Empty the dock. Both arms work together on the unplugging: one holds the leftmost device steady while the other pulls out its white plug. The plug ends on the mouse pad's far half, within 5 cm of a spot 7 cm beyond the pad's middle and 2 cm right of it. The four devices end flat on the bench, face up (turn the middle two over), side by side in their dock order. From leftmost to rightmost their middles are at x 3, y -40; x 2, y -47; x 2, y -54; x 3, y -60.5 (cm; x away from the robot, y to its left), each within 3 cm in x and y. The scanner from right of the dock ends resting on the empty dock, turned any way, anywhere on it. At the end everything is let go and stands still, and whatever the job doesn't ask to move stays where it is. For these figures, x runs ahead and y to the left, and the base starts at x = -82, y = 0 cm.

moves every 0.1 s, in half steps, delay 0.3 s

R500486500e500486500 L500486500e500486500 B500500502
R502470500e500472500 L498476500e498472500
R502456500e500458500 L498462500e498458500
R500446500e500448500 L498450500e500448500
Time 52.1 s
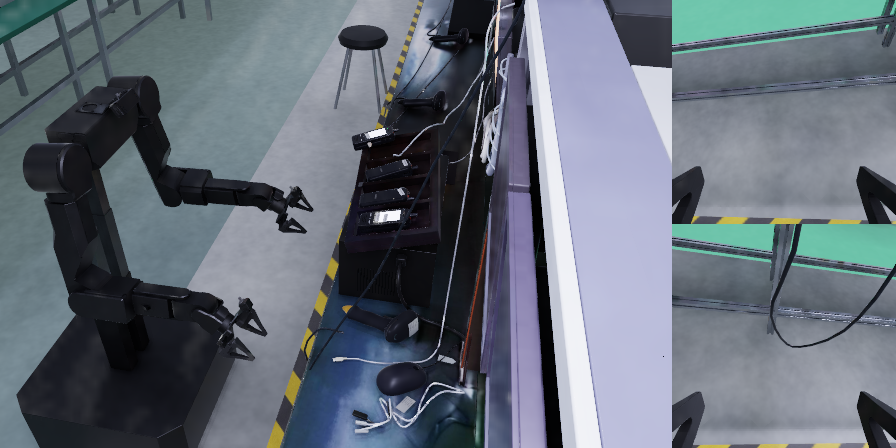C537 R448808522580554474479485403099e331783540 L475805657584554493482516403099e361782686

R500438500e500438500 L500440500e500438500
R500428500e500430500 L500432500e500430500
R502422500e500424500 L500424500e500424500
R504414499e500416502 L499418496e498416498
R502416500e500408502 L502418500e498408498
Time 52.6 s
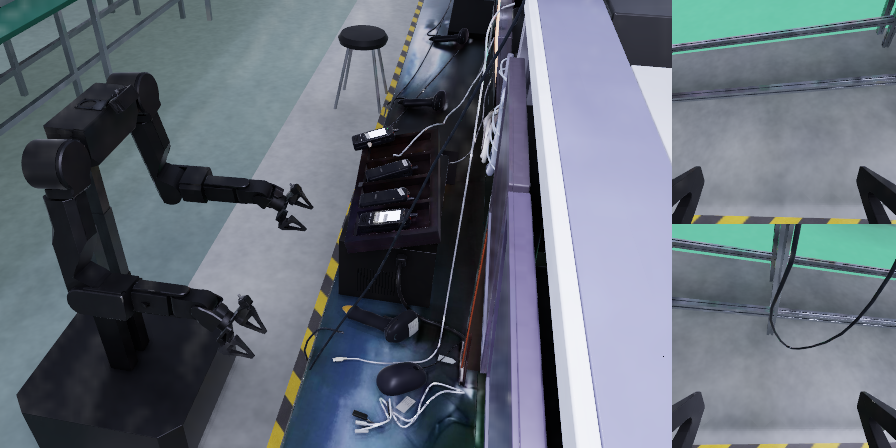C537 R447804522580554474479485403099e331780540 L475802657584555493482516403099e361780687

R502414500e500400502 L502418500e498400498
R504414499e500392502 L502418498e497392494
R504414499e501384506 L501416496e496386493
R504412499e500378510 L503416495e496378491
R506410501e500370512 L503414495e496370489
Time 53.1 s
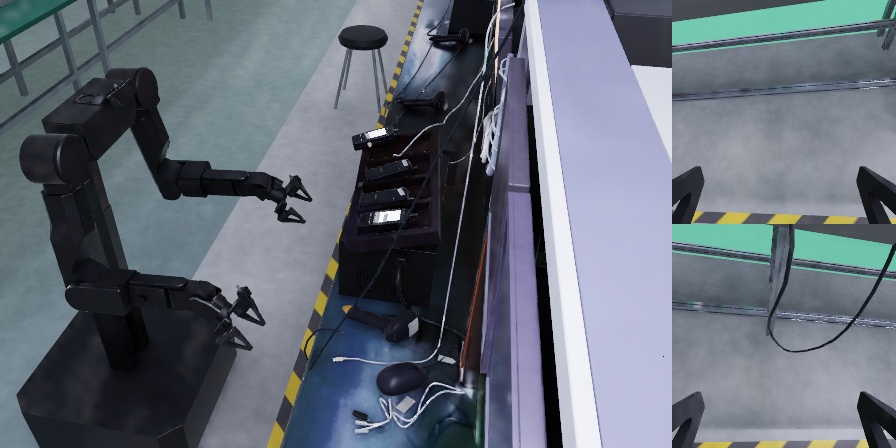C537 R447795522579555474479485404099e331776539 L474793658583555494483515403099e361775688

R506424501e501376514 L505428495e495378485
R508438500e501384514 L505438493e495384483
R506436499e501376516 L503438495e492378481
R504442499e501382516 L503444495e492384481
R504432499e501374516 L503436495e492376481
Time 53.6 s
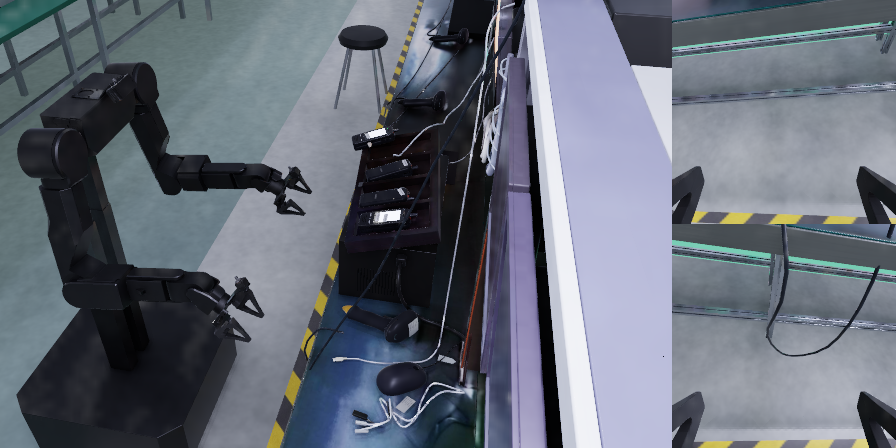C537 R447788522580554474479485404099e331772538 L474786658584554493483515403099e361771689

R504440499e501380516 L503442495e492382481
R506432499e501372516 L503434495e492374481
R504438499e501378516 L503440495e492380481
R506444499e501384516 L503446495e492386481
R506436499e501376516 L503438495e492378481
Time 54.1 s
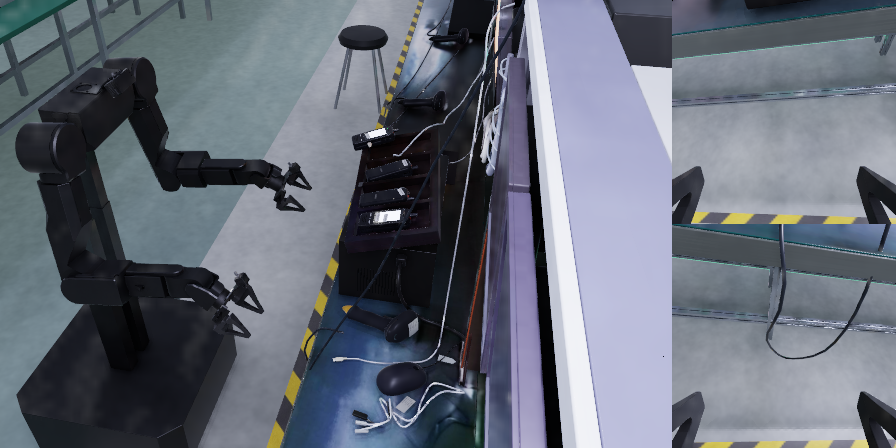C537 R447785522580554474479485404099e331768538 L474783658584555493482515403099e361767689

R504442499e501382516 L501444496e492384481
R504432499e501374516 L503436495e492376481
R504440499e501380516 L503444495e492382481
R506432499e501372516 L503436495e492374481
R504440499e501378516 L503442495e492380481
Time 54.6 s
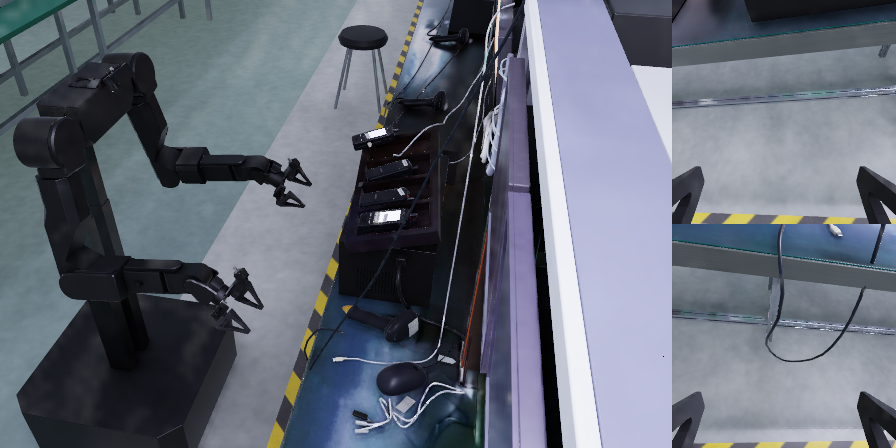C537 R447781522580554474479485404099e331765538 L474779658584554493482515403099e361764689

R506444499e501384516 L503448495e492386481
R506452499e501390516 L503454495e492392481
R504458499e501396516 L501458496e492398481
R502462500e501402516 L502466498e493404483
R502462502e501408516 L500468498e493410485
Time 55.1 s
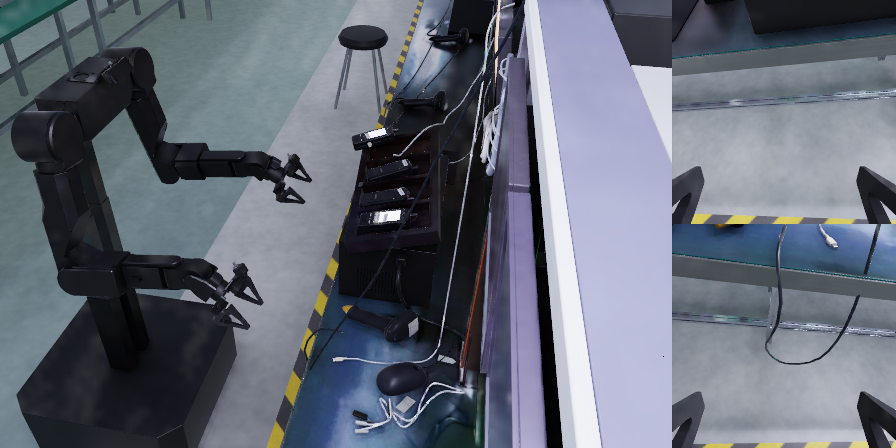C537 R447778522580553474479485404099e331761538 L475775658584553493482515403099e361760689

R502462502e501414516 L500468498e493416485
R502464500e501420516 L499466496e493422485
R500464502e501426516 L499468496e493426487
R501466504e501432516 L498468500e494432489
R501466504e501438514 L498466502e494438491
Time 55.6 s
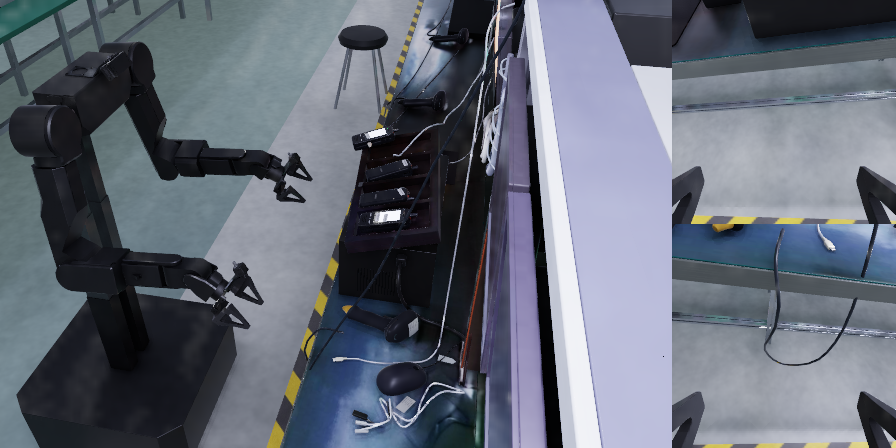C537 R448777522580554474479484403099e331757538 L475775657584554493482515403099e361756688

R500468500e500442510 L500466502e497442493
R498466498e499448506 L500466502e497448494
R498466498e499454504 L500466502e497454496
R498468500e499460504 L500466500e498458498
R500470500e500464502 L500468500e500464500
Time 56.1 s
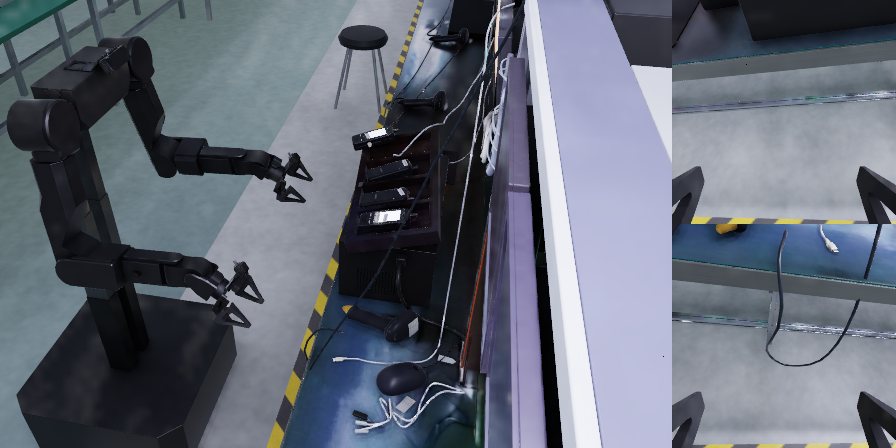C537 R448777522580554474479485403099e331754539 L475775657584554493482516403099e361753687

R500476500e500470502 L500474500e498470500
R500480502e500476500 L500480500e498476500
R498486502 L500486500
R498492502 L500492500
R500496502
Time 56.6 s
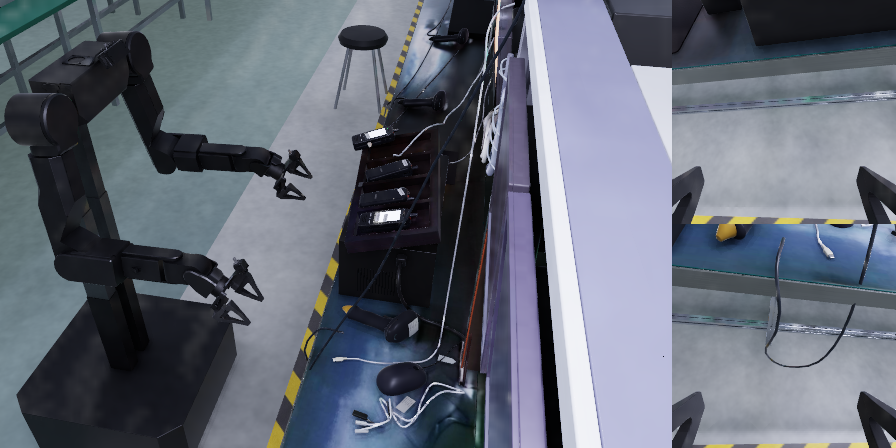C537 R448774522580554474479485403099e332751540 L475771657584554493482515403099e361750687

hold
hold
R503478506505498507500 L495478493503504495500
R506458511511498516500 L489456486505506493500
R519408513518498519500 L478420472508510486500
R527372511523498524500 L472394459513516481500
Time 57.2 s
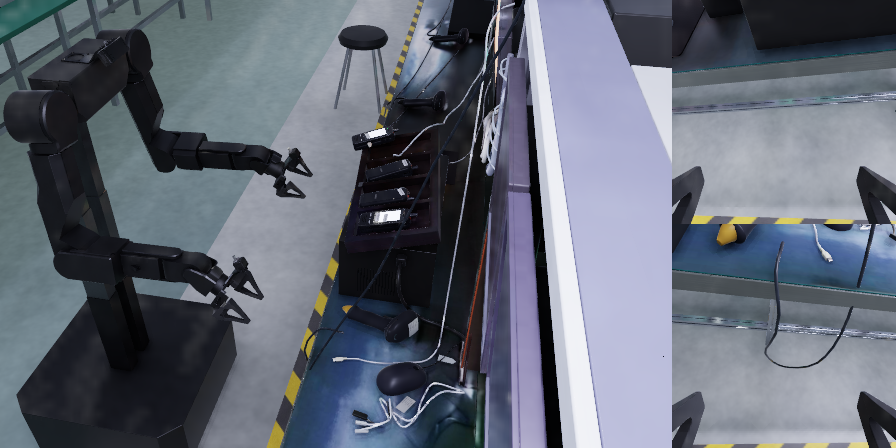C537 R446775523576561476480486403099e335749539 L475769657584553493481517403099e360749687

R532352508523500524500 L465372446514520477500
R531352510524498528500 L464362450515520475500
R527368525521496526500 L456366441517522474500
R529382535519498523500 L450374434521522473500
R518404539499488529500 L440390420525522473484
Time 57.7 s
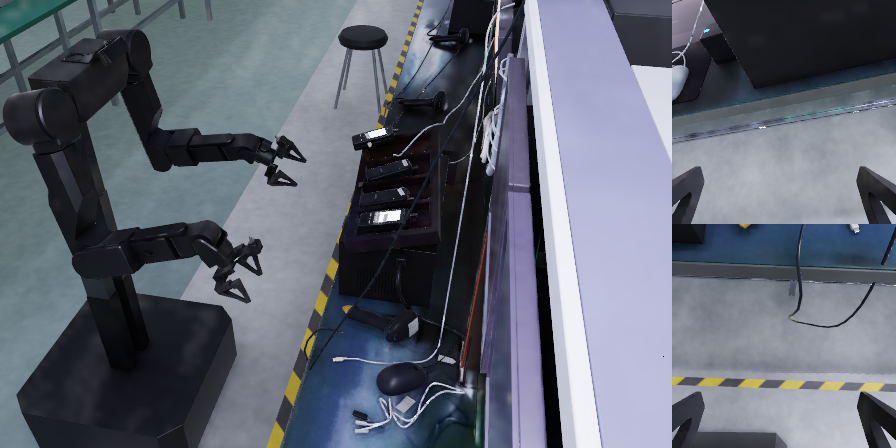C537 R449750530552585496482507402099e352737527 L468744648590542488474531409099e359748688

R507412537490488534500e619238314 L434396413529522472484
R512410575492484532493e634254405 L425410398532524474472
R514414595490482531493e635280474 L422414391535526471481
R523420606484482522491 L416424384535526471470
R531432614485482515495 L415426380533524469482
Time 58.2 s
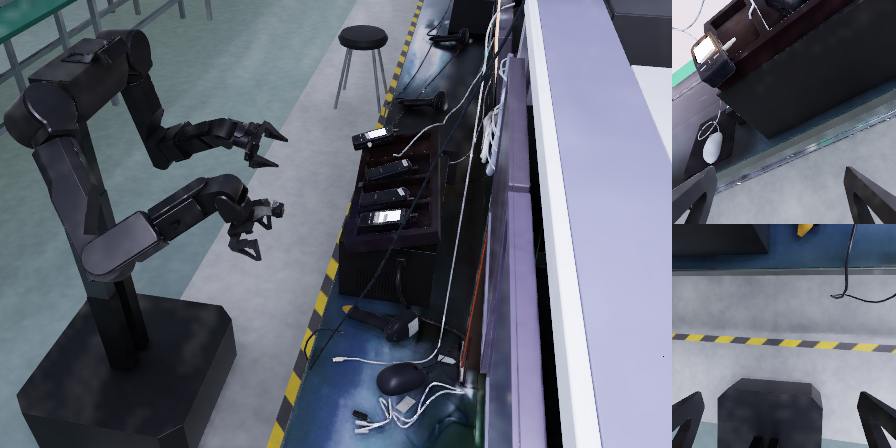C537 R455728548530595511486515402094e379702506 L453723629595527484470563428068e362748687

R525456640489478516493e607382597 L424440391528524476477
R526458633484480513500e593388610 L435446407524520479488
R533448616483486509493 L456456439517512482488
R533454616487488509495 L464468450508514490495
R526468601490488510494 L481480477505506493500
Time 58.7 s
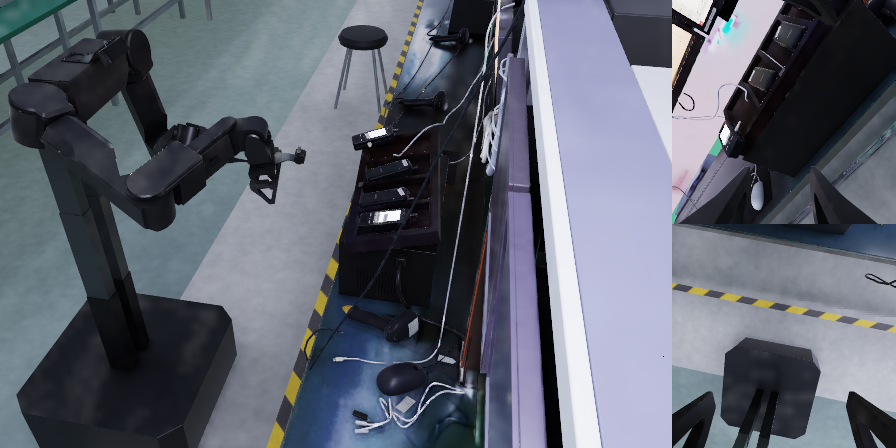C537 R460712579516599505502505400082e405667519 L437710606596513476477586455029e368748681

R524470583489490508500e530428600 L492484489499504496500
R524474548491498504500 L495490493
R522480528492500500500 L495490495
R512494508 L495490495
R506500497e500480508 L495490495
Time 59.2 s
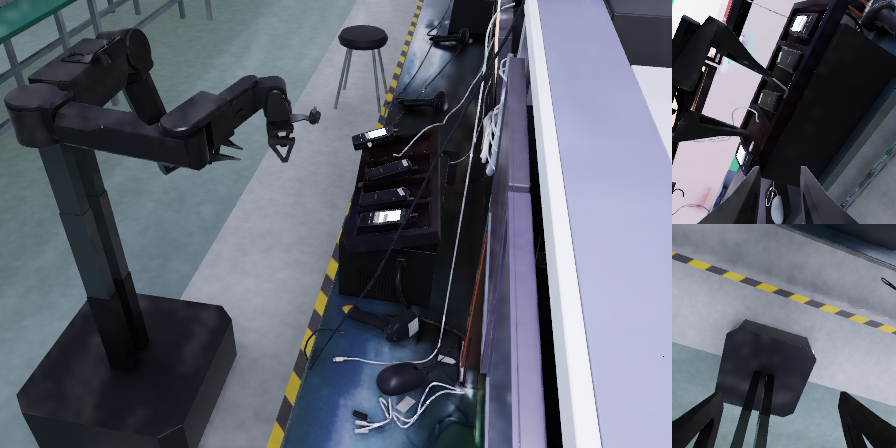C537 R465704601509600500512499401074e415652540 L434708603596511474478589459025e372748678

R503500493e498480502 L495490495
R506496491 L497494496
R503498495 L498496498
R503500495
R503498495
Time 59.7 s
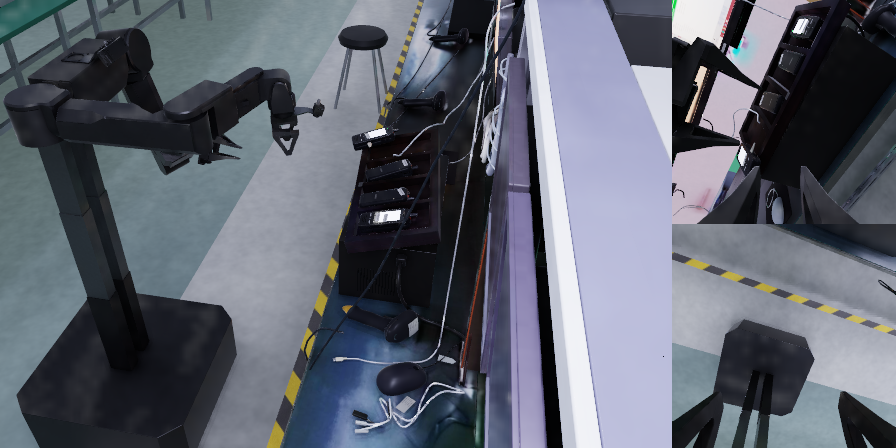C537 R466703603508600499512499401074e416648545 L434707602596510473479588458025e372748678

R502498498
hold
hold
hold
B503503500
